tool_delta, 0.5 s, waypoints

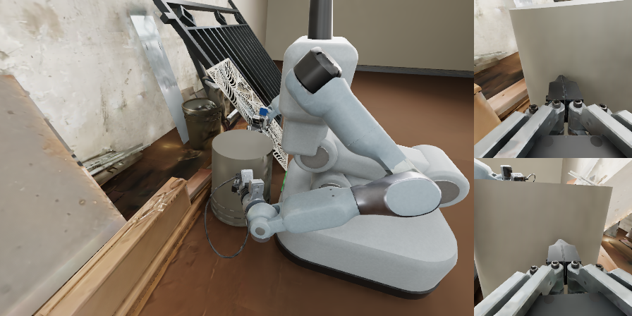R 52 539 1004, -44 9 -90, -90 -12 43, 0. L 1 545 709, -26 18 95, 97 9 24, 0. Camera 860, 0 55 84, 100 0 0

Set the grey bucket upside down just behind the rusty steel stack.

R505493486500503500500 L521521532492505501500
